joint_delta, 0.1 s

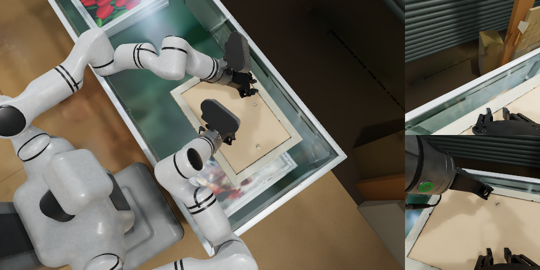R joints 79 80 -120 -100 -119 -89 248, 432 -21 63, 52 19 -83, 30 -95 -3, 25. L joints -74 -93 100 67 132 75 -197, 576 39 61, 59 -28 -75, -45 -89 -2, 26. Camera 254 -167 919, 12 19 -97, 83 -55 0

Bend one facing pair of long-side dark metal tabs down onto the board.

R504537503461466502500501 L531507494528504479503501
